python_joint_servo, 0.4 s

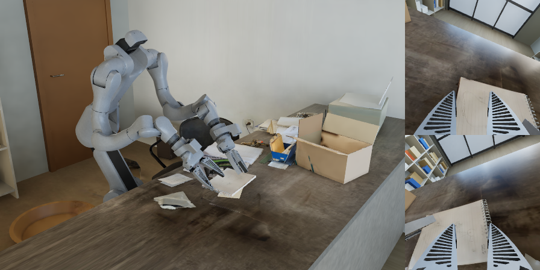R joints -63 -5 16 -134 70 -64 -49, 531 -261 109, 75 3 -66, -29 -88 -37, 72. L joints 33 -9 25 -98 -55 60 50, 609 -125 111, 63 -33 -70, -15 -94 31, 72. Camera 987 -1664 856, -33 88 -34, 94 35 0
right.servo_j([-1.106, -0.083, 0.274, -2.336, 1.230, -1.124, -0.860])
right.gripper.move(0.072)
left.servo_j([0.574, -0.163, 0.432, -1.707, -0.960, 1.049, 0.880])
left.gripper.move(0.072)

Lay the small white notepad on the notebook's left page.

right.servo_j([-1.104, -0.081, 0.267, -2.339, 1.245, -1.123, -0.835])
right.gripper.move(0.070)
left.servo_j([0.575, -0.170, 0.437, -1.706, -0.975, 1.058, 0.867])
left.gripper.move(0.070)
